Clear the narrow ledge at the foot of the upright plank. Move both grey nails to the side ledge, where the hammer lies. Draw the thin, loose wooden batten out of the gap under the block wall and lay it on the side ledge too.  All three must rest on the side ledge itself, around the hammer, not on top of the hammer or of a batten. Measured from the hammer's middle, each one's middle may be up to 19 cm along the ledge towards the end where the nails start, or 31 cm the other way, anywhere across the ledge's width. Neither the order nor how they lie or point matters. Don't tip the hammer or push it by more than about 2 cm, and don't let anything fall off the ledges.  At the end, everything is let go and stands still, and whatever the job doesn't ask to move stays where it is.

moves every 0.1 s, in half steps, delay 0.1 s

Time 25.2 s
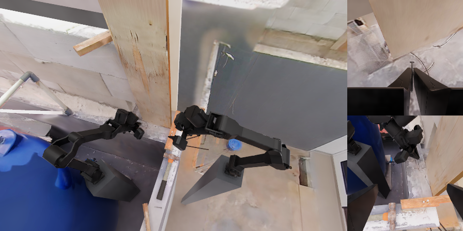C562 R498677328430565527535499593086 L448735362551571548569499428001

L509454402497530505498
L522468384497536505498
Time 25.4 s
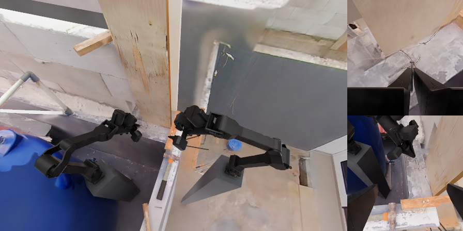C562 R498677328430565527535499593086 L448730355554572543563500422001

L533486375495536507498
L537496375496536509499
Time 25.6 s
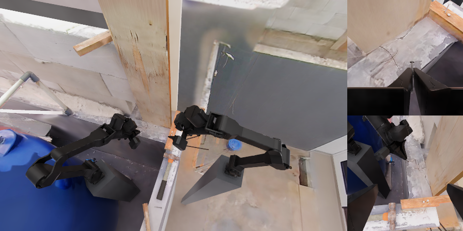C562 R498677328430565527535499593086 L451727342558573535552499415001

L538502372496536509498
L537502375496536509498
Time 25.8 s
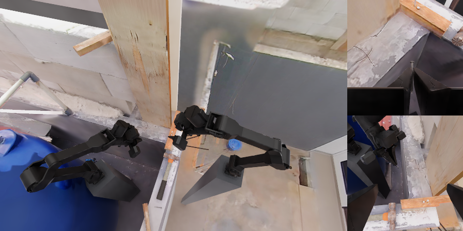C562 R498677328430565527535499593086 L455726330560576526541500409001

L537502375496536509499
L537500377498536509498
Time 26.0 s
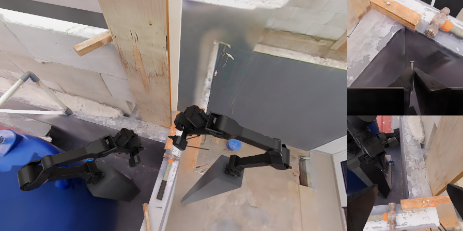C562 R498677328430565527535499593086 L459727317560578517528500404001

L537500377500534508499
L537500375500534510498
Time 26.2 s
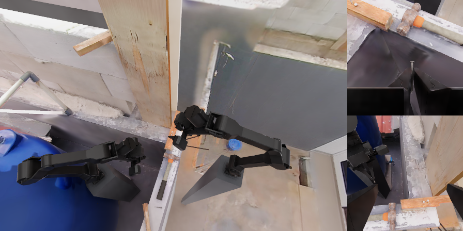C562 R498677328430565527535499593086 L462727305560580509516500401001

L537500375500536510498
L539500376500536510498
